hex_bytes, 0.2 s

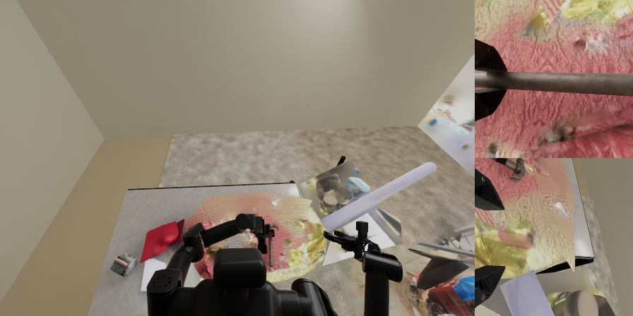R 500 1095 477, -35 64 68, 93 33 17, 70. L 190 1229 523, 38 90 20, -93 37 8, 22. Camera 1268, -1 72 70, 100 1 0

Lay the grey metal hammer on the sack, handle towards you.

8008008008008008005227FF809800800800800FFF
